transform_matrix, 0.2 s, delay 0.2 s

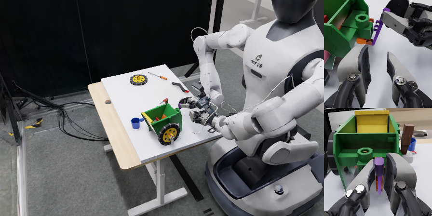R 341 -247 113, 98 13 18, 15 -99 -8, 11. L 322 -153 121, 33 -92 -22, -94 -34 2, 19. Camera 880 695 971, -32 -71 -63, -91 41 0
right matrix: -0.163 0.147 0.976 0.341 -0.108 -0.986 0.131 -0.247 0.981 -0.084 0.176 0.113; gripper: 0.011
left matrix: 0.096 -0.941 0.326 0.322 -0.202 -0.339 -0.919 -0.153 0.975 0.022 -0.222 0.121; gripper: 0.019

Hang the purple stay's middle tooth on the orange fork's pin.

right matrix: -0.088 0.148 0.985 0.343 -0.100 -0.985 0.140 -0.249 0.991 -0.086 0.101 0.130; gripper: 0.000
left matrix: 0.097 -0.941 0.326 0.322 -0.201 -0.339 -0.919 -0.153 0.975 0.023 -0.222 0.121; gripper: 0.018
